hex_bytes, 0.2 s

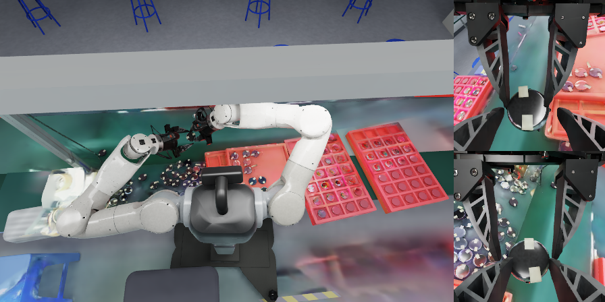R -150 909 554, -66 75 4, -34 -34 88, 38. L -176 913 543, 67 56 48, 34 34 -88, 57. Camera 1253, 0 89 46, 100 0 0

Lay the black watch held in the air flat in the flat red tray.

800800800800800800FFF8018037FD8008008004AD
